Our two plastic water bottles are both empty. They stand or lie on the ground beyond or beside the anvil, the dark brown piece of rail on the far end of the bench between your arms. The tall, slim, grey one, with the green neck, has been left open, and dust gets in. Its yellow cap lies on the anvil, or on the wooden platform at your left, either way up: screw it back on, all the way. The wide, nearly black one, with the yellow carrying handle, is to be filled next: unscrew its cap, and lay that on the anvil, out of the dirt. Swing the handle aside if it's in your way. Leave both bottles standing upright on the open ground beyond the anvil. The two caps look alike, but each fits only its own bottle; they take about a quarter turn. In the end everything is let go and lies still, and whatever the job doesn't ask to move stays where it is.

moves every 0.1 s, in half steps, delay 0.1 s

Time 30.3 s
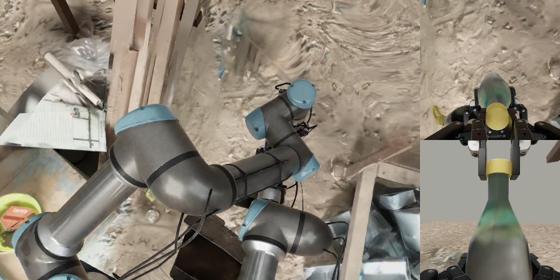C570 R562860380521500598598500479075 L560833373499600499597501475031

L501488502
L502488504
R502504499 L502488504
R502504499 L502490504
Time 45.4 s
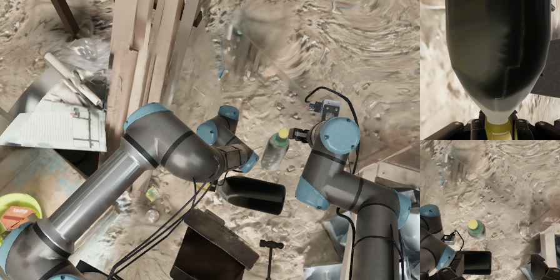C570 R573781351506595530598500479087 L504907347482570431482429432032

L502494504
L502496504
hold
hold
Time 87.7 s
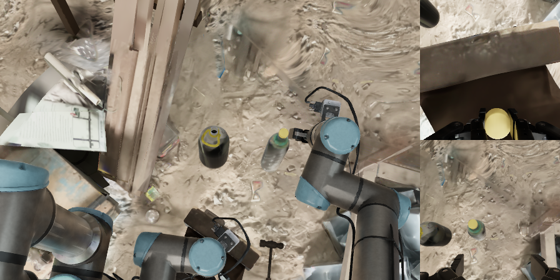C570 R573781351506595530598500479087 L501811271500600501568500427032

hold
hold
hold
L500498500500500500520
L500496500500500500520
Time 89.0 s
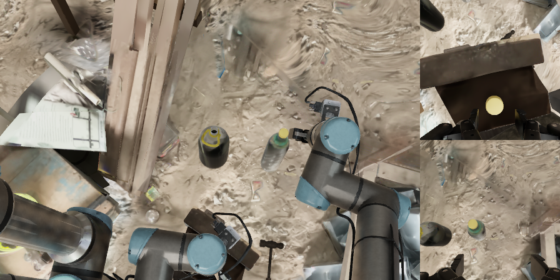C570 R573781351506595530598500479087 L501795271500600501568500427052

L500466500
L502482499
L502490499
L502494499
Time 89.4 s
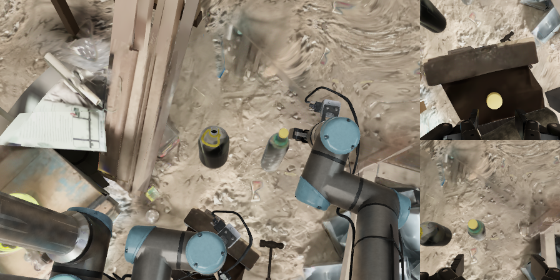C570 R573781351506595530598500479087 L501789271500600501568500427052

hold
hold
hold
hold
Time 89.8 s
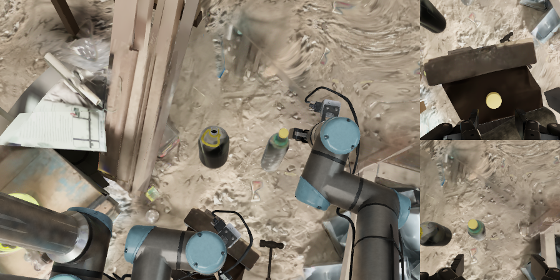C570 R573781351506595530598500479087 L501788270500600500568500427052

hold
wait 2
L498504501
hold
hold
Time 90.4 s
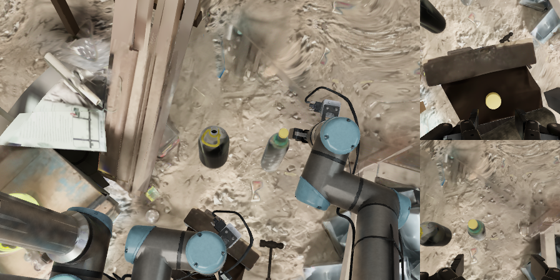C570 R573781351506595530598500479087 L501789270500600500568500427052

hold
hold
hold
hold
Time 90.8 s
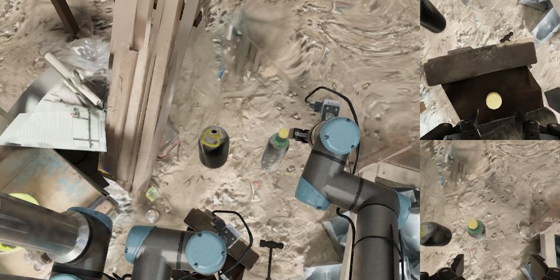C570 R573781351506595530598500479087 L501789271500600500568500427052

hold
hold
hold
hold
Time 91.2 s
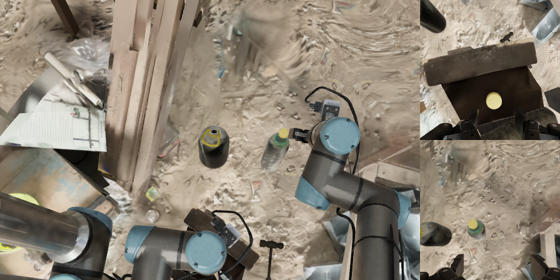C570 R573781351506595530598500479087 L501789271500600500568500427052

hold
hold
hold
hold
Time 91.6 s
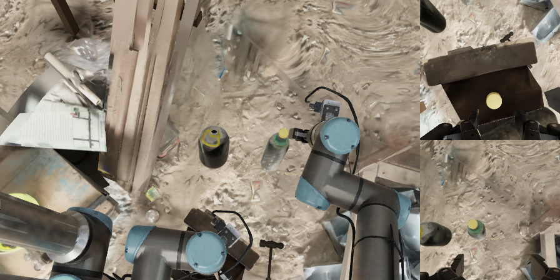C570 R573781351506595530598500479087 L501789271500600500568500427052

done
